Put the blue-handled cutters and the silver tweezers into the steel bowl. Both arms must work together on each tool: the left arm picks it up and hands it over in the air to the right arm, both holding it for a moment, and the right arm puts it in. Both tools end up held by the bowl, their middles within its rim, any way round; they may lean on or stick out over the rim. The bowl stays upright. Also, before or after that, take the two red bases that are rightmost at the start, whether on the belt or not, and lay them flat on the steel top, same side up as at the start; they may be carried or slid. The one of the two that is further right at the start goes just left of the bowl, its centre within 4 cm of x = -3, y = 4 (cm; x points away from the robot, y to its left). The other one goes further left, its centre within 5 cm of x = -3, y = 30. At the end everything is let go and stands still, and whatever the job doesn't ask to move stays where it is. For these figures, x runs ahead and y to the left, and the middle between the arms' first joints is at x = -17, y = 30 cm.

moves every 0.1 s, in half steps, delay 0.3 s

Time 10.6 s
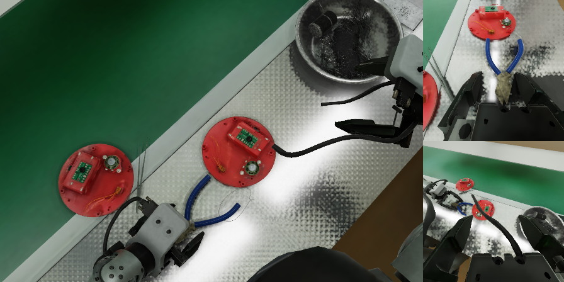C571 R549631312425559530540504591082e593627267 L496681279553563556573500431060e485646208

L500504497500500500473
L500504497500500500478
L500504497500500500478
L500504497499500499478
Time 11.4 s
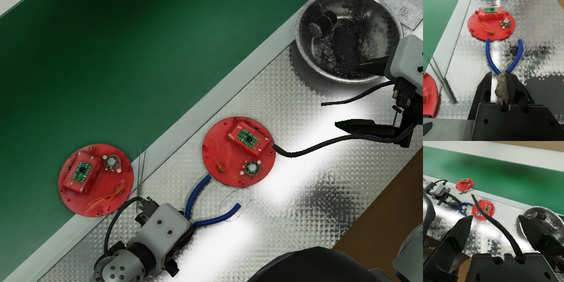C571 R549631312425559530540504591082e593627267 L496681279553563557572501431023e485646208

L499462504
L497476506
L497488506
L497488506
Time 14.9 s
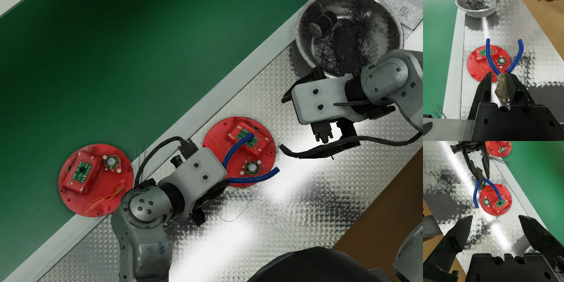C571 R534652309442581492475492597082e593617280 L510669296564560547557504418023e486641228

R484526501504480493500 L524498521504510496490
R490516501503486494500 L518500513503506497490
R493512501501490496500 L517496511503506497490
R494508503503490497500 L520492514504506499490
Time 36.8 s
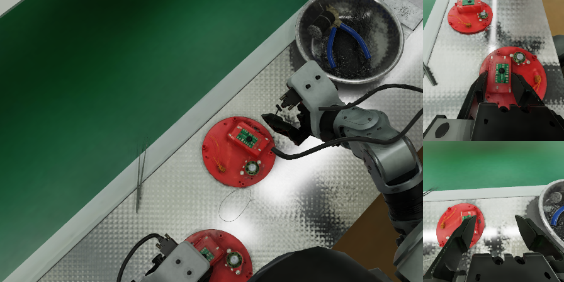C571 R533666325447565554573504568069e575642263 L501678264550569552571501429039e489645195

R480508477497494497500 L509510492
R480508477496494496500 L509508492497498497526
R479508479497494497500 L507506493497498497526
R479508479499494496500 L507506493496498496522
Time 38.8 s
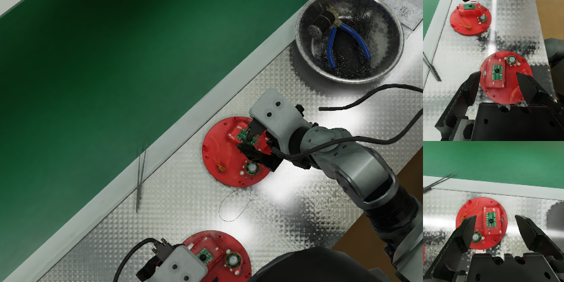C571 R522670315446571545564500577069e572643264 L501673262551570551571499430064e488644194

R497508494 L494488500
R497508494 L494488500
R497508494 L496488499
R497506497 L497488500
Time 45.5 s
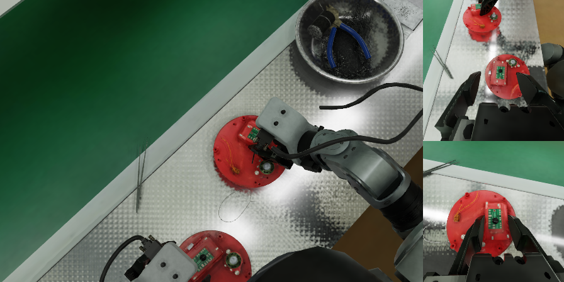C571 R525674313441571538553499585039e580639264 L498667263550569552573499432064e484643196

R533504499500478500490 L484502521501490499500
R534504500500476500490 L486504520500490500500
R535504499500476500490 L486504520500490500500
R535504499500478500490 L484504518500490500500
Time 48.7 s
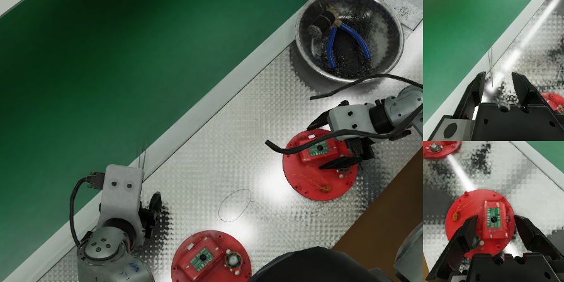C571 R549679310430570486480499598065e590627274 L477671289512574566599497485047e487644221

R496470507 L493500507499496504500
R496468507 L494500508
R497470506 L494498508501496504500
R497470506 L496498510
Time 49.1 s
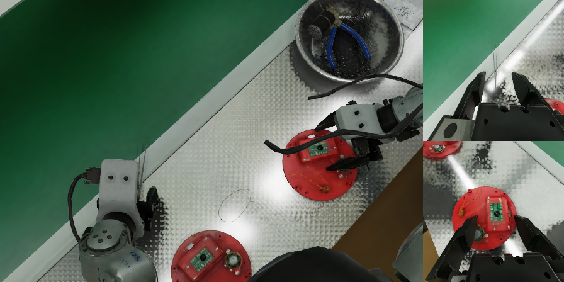C571 R551677309432572486481502598065e593624274 L475672291507576565600498492047e488644224

R497472506 L497498511
R496474504 L496500507
R496478504 L499498507500498503500
R494480506 L499496507
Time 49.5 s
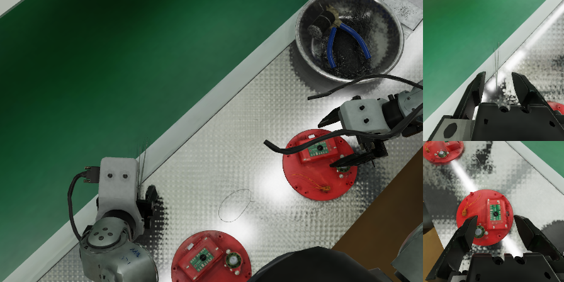C571 R552674310431571486481501598065e594622273 L474673291506576565600498494047e488644225

R494482506e506482506 L499498507
R496480504e507482507 L497496506
R496482501 L499496507
R493484501 L499494507
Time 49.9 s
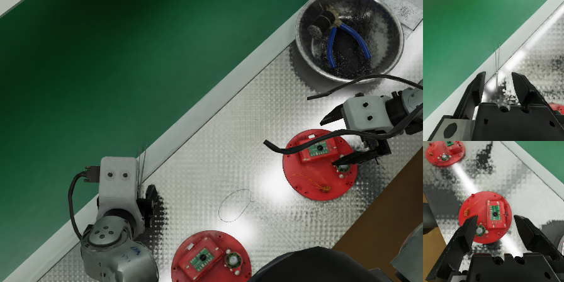C571 R552671310431571486481501598065e595621273 L474674291505577564600498495047e489644225

R494482506 L499496507
R494482506 L500496506
R496482504 L500496506
R496482504 L500496506
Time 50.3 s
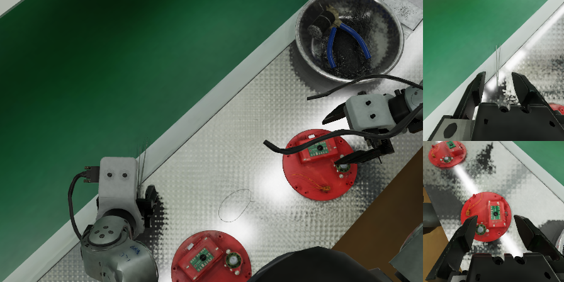C571 R553670310431571486481502598065e596619274 L474674291505577564600498495047e489644225

R497480506 L500496506
R497480506 L500496506
R496482504 L500498506
R496482504
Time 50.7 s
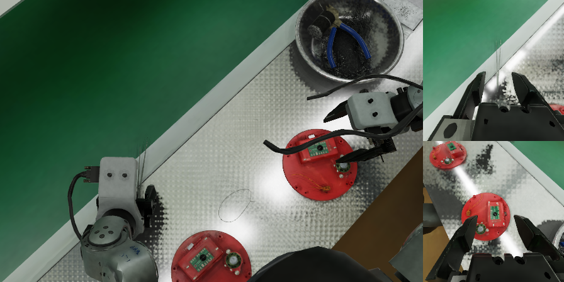C571 R553668310431571486481501598065e596618274 L474674292505577564600498495047e489644225

R496486504
R494488506
R494490506
R496490504
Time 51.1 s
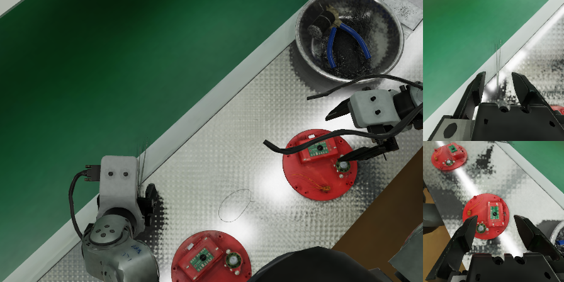C571 R553667310431571486481501598065e597617273 L474674292504576564600499495047e489644225

R496490504
R496490504
R494492503
R496496501
hold
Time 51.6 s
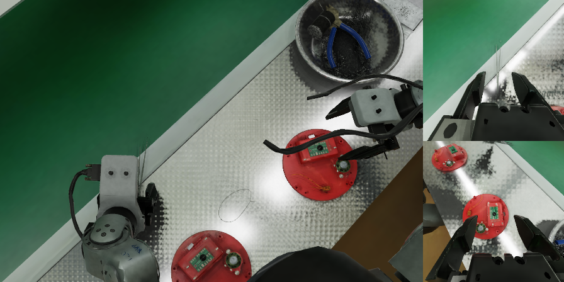C571 R553666310431571486481501598065e597617274 L474674292504576565600499495047e489644226

Re503492503
Re503490503
hold
hold
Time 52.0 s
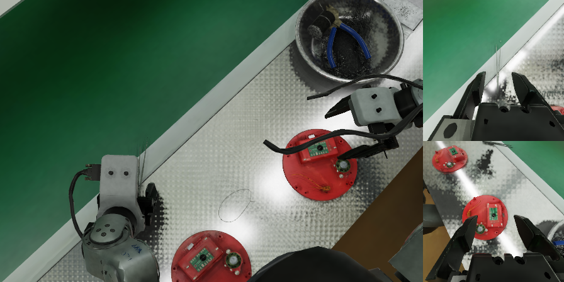C571 R553665310430570486481500598065e597616274 L474674292504576565600499495047e489644226

hold
hold
hold
hold
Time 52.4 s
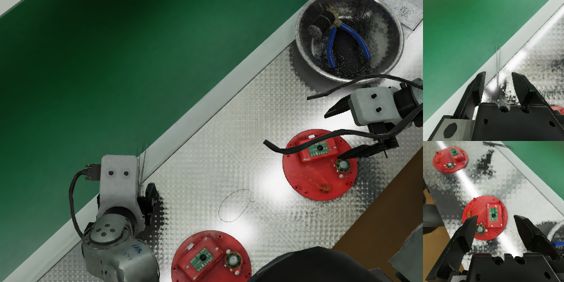C571 R553665310430570486480500598065e597616274 L474674292504576565600499495047e489644226

hold
L503504503
L504510507500502500500
L504512510500504500500
L503512509500504500500
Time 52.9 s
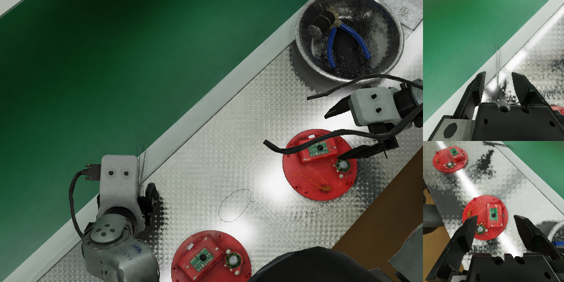C571 R553666310430570486481500598065e597616274 L474674292504576565600499495047e489644226

L503512506
L504516501
L504514501
L504514499
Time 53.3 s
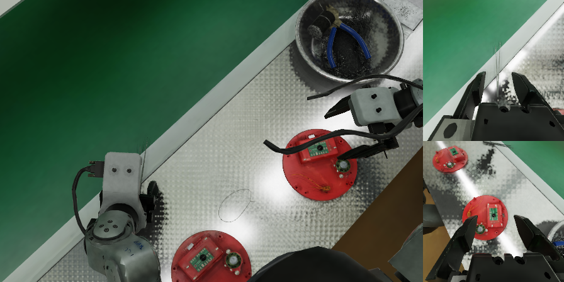C571 R553666310430570486481500598065e597615274 L474676294504576564600500493047e490644226

L504514499
L504518499
L504520499
L504514499
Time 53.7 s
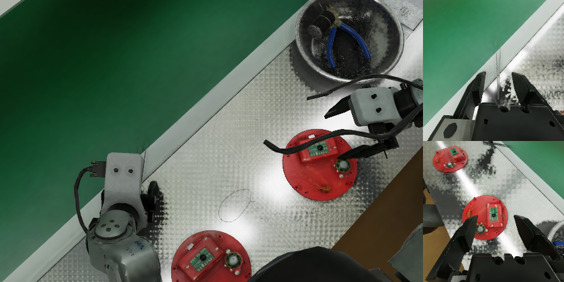C571 R553666310430570486481500598065e597615274 L474678294504576565600501493047e490644226

L504514499
L504516499
L504514499
L504514499
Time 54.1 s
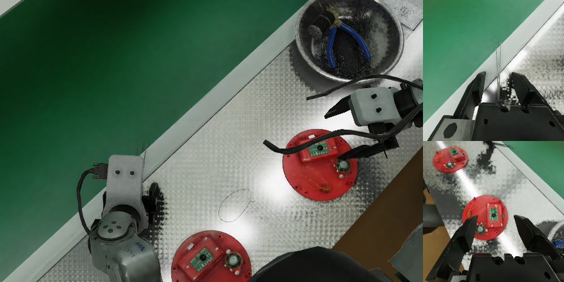C571 R553666310430570486481500598065e597615274 L474680294504576564600501493047e491644226

L504520496
L504520493
L500500500500500500500
L500500500
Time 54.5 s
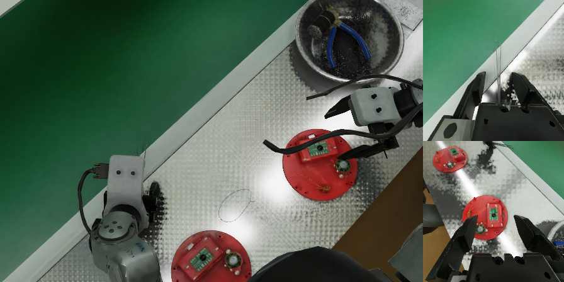C571 R553666310430570486481500598065e597615274 L474681295504575566600502492047e491645226

hold
hold
hold
L501504499
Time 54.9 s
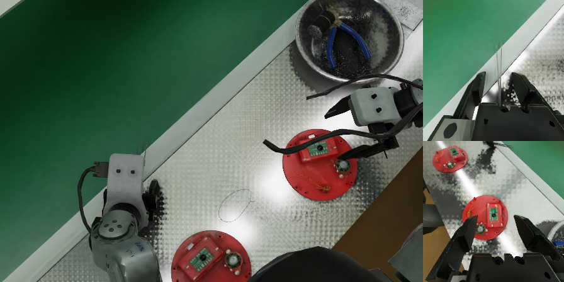C571 R553666310430570486481500598065e597615274 L474681296504575566600502492047e491645226

L501504499501500499460
L501504499501500499460
L501504499500500500469
L500504497500500500488
L500504497500500500495
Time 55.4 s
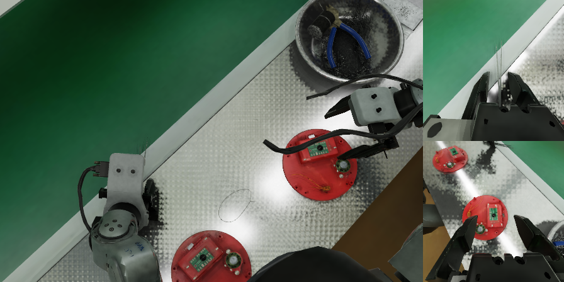C571 R553666310430570486481500598065e597615274 L474681296504574567600502492022e491644226

L500504497499500499495
L500502497499500499495
L500496497
L501486499
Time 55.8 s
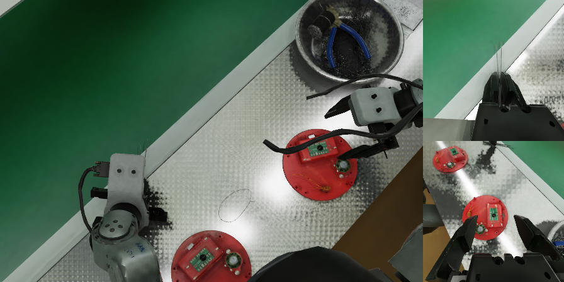C571 R553666310430570486481500598065e597615274 L474681296504574567600502492007e491645226

L501470499
L499456501
L499460507
L499476507
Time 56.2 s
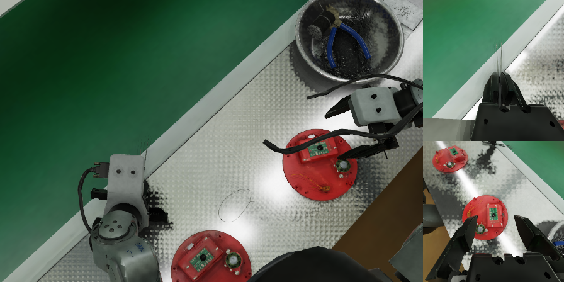C571 R553666310430570486481500598065e597615274 L474681295504575566600501493006e491645226

L497488506
L497488508
L496488507
L496488507
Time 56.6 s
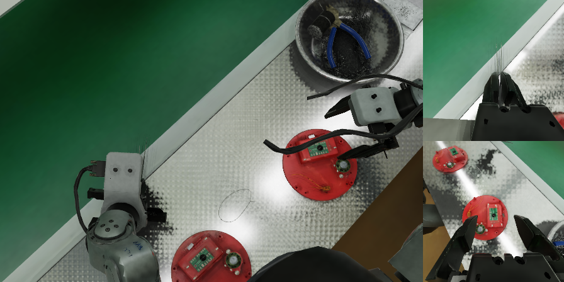C571 R553666310430570486481500598065e597615274 L474677295505575566600500493006e490644226

L497490506
L499494504
L500496503
hold
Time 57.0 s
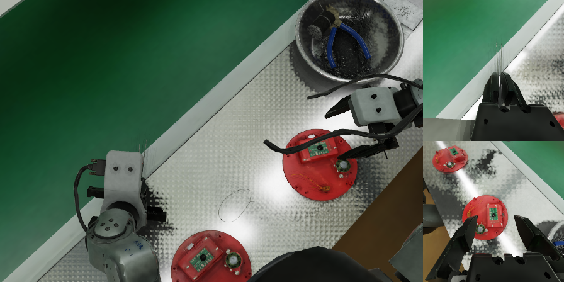C571 R553666310430570486481500598065e597615274 L474676295505575566600501492006e490644226

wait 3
R494498500 L506490503500504500495
R489498500501498501500 L510478504500508500495
R489498500 L510480501500508500495
R480498500501498501500 L514486500497512500495
R475498500503496503500 L520488503497518500495
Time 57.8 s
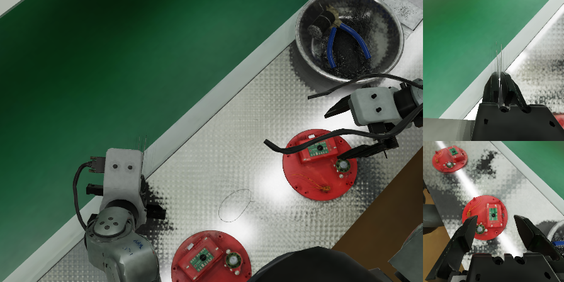C571 R553666310430570486481500598065e597615274 L475674296505574567600502490006e490644227

R469496500504494504500 L525488506497524500495
R469498500504494504500 L530492504499526499495
R469500500503494503500 L534494506499528499495
R469500500503494503500 L532496507499528499495
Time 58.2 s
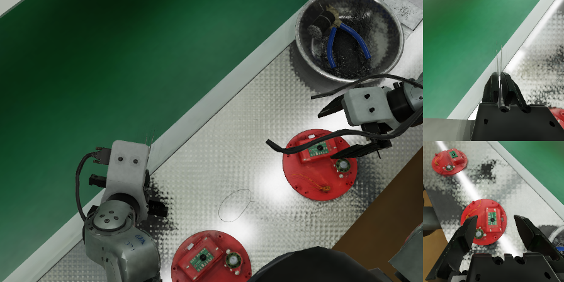C571 R549665311429569486479499598065e597616275 L477671297510574566598503481006e487642228

R469500500504494501500 L532498507499528499495
R467498498504494501500 L532500507499528499495
R467498498503494503500 L532500507499530501495
R469498500503494503500 L531500509499530501495
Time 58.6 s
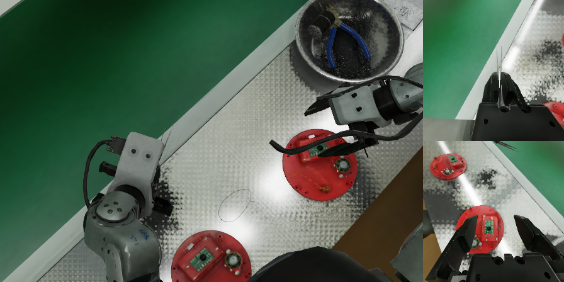C571 R544665311428568485477496597065e595617277 L483669299521574564594504465006e485640229

R469498500504494501500 L531502506499530501495
R469500497503494500500 L531502506499530501495
R467498498503492500490 L531500506499530501495
R469498500503492503490 L530500507499530501495
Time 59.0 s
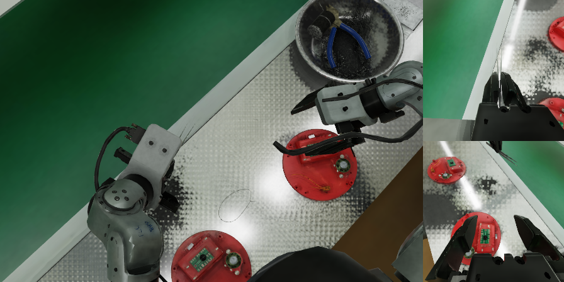C571 R539664311427567485474494596065e594618278 L489668301531575559585506448006e483638231

R469498500504492501494 L530500507500532500495
R469500500504494501500 L530500507501532501495
R469500500503494500500 L531500509501532501495
R469498500503492500500 L531498509500532503495
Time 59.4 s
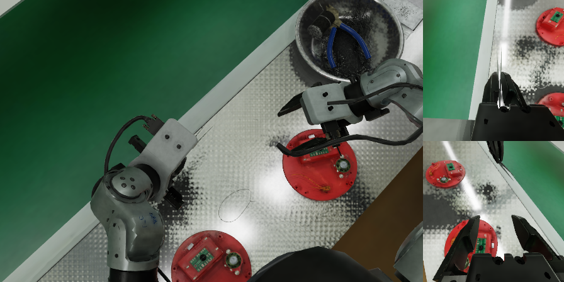C571 R533663311427566483470492595056e591619281 L494668302539576553574508433006e482636234

R469498500503492500500 L530498507500532503495
R469498500503492500500 L528498506500532503495
R470500498503492500500 L528496506500528500495
R473500498503494500500 L525494506500524500495
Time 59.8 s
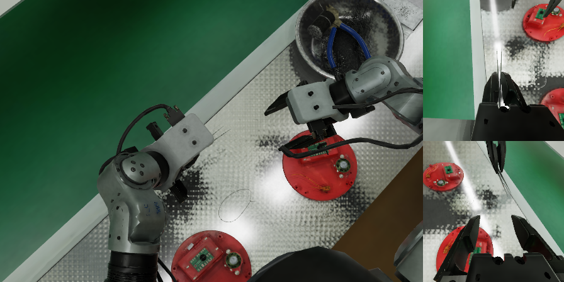C571 R528663312427565481467490594055e589621283 L499667304546577545558511420006e482633238

R480500500 L518496504500516500495
R480500500503494500500 L514494506499508499495
R477498500503494500500 L514490506
R477498500503494500500 L514488506
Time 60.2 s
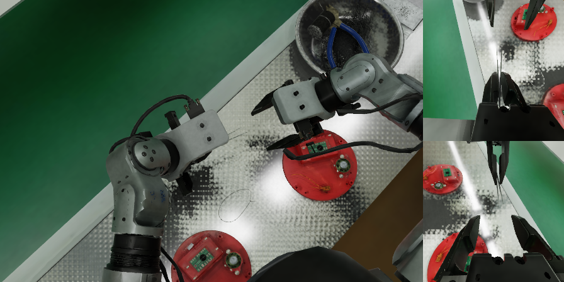C571 R523663312427565479464489593055e586622285 L504666305551578536543514411006e483629241

R486498500 L508490503
R489498500 L507488504
R490498501 L507486504
R487498501503496500500 L510486504
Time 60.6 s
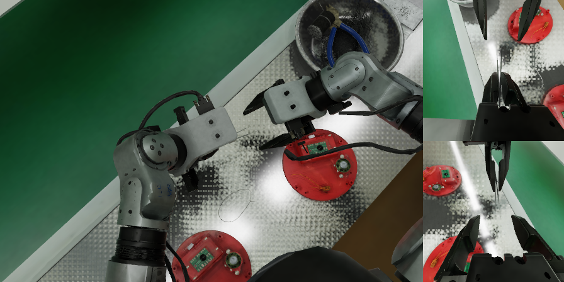C571 R520662312427565478462488592055e584622286 L507665306552578534540513409006e484628243

R489498500 L508488506
R490498501 L507488504
R493498501 L504490504
R493498501 L504490504
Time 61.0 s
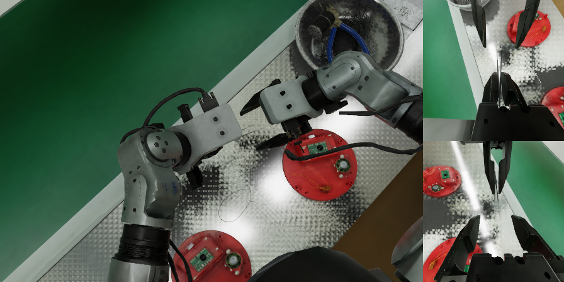C571 R519662312428566477461488591055e583623287 L508664306552578534540513409006e484628244

R494498500 L504490504
R494496500 L504490504
R494496500 L506490503
R496496499 L506490503
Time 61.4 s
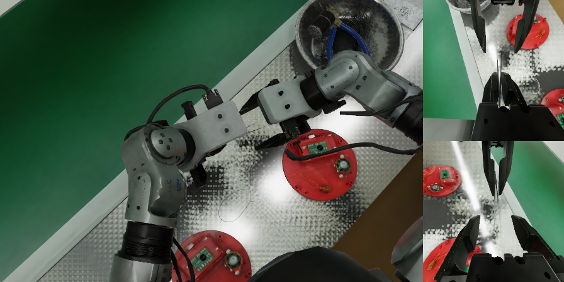C571 R519663312428566477460488591055e583623287 L510663307552578534540513409006e485628244

L504490504
L501492504
L503492503
L503492503
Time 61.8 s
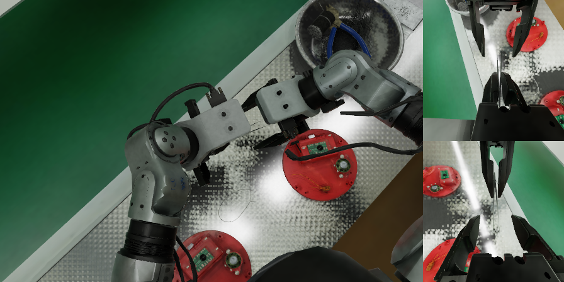C571 R518662312428566477460488591055e583623287 L511662307553578534540513409006e485627245

L504490504
L504492504
L503494503
L500496503
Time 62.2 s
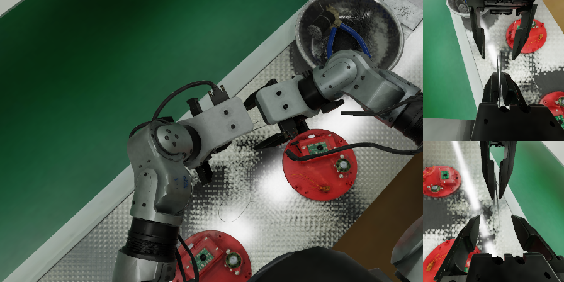C571 R518662312428566477460487591055e583623287 L512661308553578534540513409006e486627245

L497496503
L497496503
L497496503
hold
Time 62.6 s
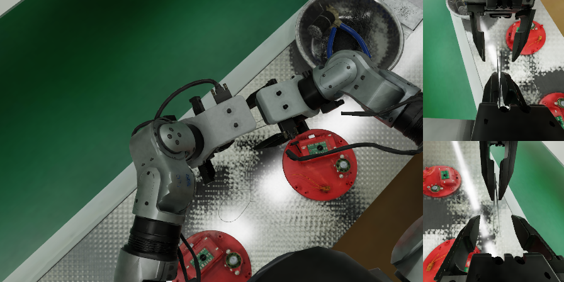C571 R518662312428566477460487591055e583623287 L512660308553578534540513409006e486627245

hold
hold
hold
hold
hold
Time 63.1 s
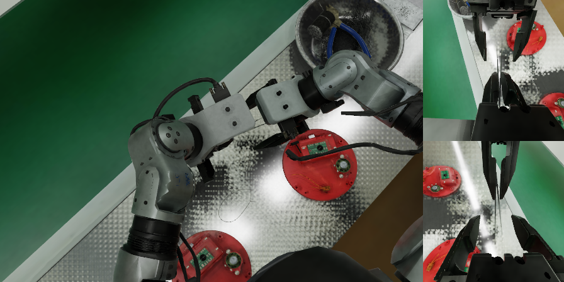C571 R518662312428566477460487591055e583623287 L512660308553578535541513410006e486626246

R500500500500500500460 L500500497
R500500500500500500460 L501500496
R500500500500500500461 L503500494
R500500500500500500480 L501504496
R500502500500500500491 L500504497
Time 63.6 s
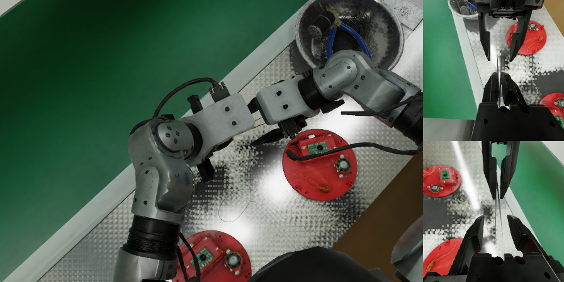C571 R518662312428566477460487591030e583623287 L512660308553577535541513410006e486626246

R501502501500500500491 L499504499
R500502500500500500491 L500504497
L500504497
L499504499
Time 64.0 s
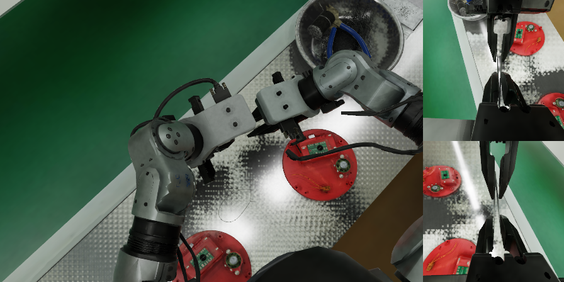C571 R518662312428566477460487591011e583623287 L512659308553577535541512410006e486627245

hold
hold
hold
hold
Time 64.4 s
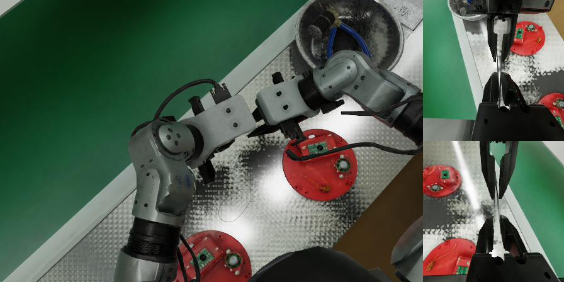C571 R518662312428566477459487590011e583623287 L512660308553577535541513410006e486627245

L500502500500500500524
L500500500500500500524
L500500500500500500517
hold
hold
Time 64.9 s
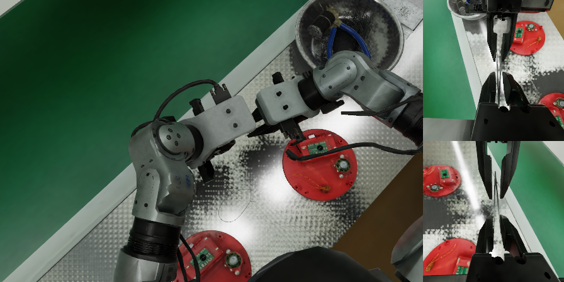C571 R518663312428566477460487591011e583623287 L512660307553577535541512410019e486627245

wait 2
L497494497
L493488496
R506498506499506501491 L490484493
R508498511499514501491 L489484494
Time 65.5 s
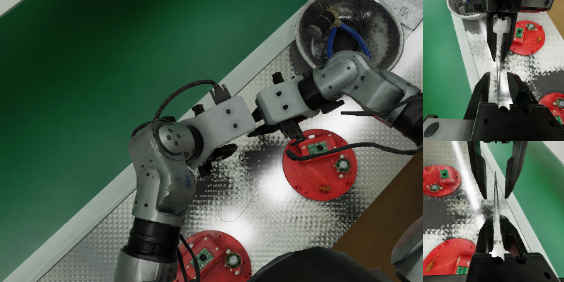C571 R518663312428566477460487591011e583623287 L512660307553577535541512410029e486627245

R515496518499526501491 L489484494501498499500
R517494523497532503491 L489484494
R520494526499536504491 L487484493501498496500
R518494527499538504491 L487488493
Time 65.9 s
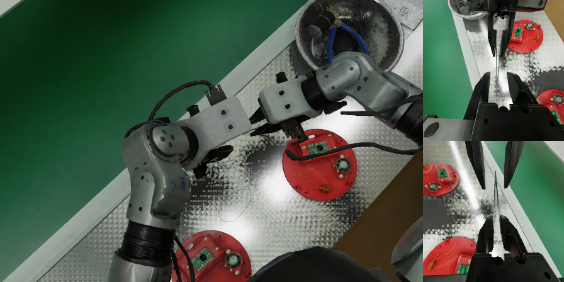C571 R519663312428566479462488592011e583623287 L511658306553578534541512409029e484627244

R518494527497538506491 L487488493501496496500
R517492526497536506491 L486488491501496496500
R518494527496536504491 L487488490500496494500
R520496526497536503491 L486490491500496494500e479494490
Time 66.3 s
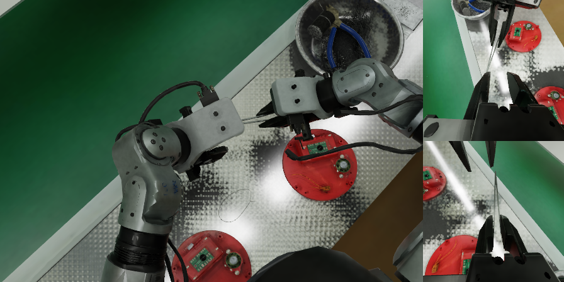C571 R524663317425566496485489598011e588622283 L508656305553577535542513410029e482627243

R522496526497538503491 L486490491500496494500e479492490
R524496524497538503491 L489490491500496494500
R522496526497538503491 L490490493501496496500
R521498524497536503491 L489492494501496496500
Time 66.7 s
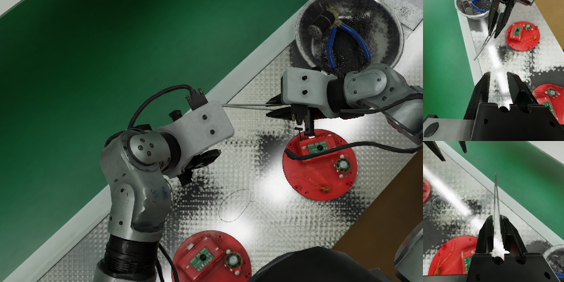C571 R527663321425565509503490599011e590622280 L506655304554576537544512411029e480627241

R524498524497536503491 L484494493500494494500
R525500523496536501491 L486494491501494493500
R527500524496538501491 L484494493501494493500
R527500521496538501491e493522482 L484492493501494493500
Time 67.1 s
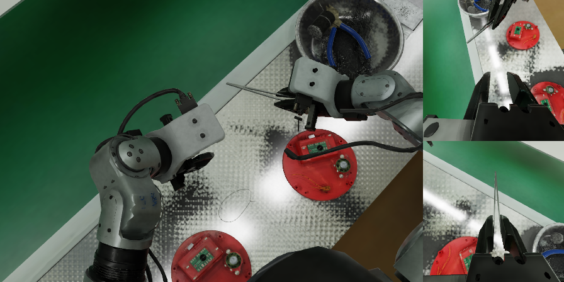C571 R531663325428565525526491596011e591623277 L503654302554575538546511412029e478627240

R527500521496538501491e492524483 L484492493501494493500
R528500523497536500491 L484494493501494493500e483496486
R530498527499536499491 L484496493501494493500e483494486
R528500523497536503491 L484496493500496494500
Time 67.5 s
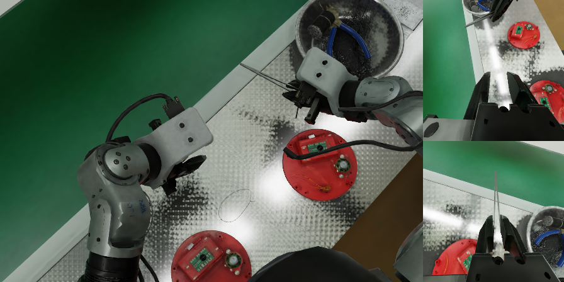C571 R536663330436565541549494587011e591626274 L500654301555573540550510414029e476628237

R527500521497536503491 L489494494501496493500
R527500521496536501491 L486496494501494493500
R527500521497536500491 L484496493501494493500
R527502519497536500491 L483496494503494494500
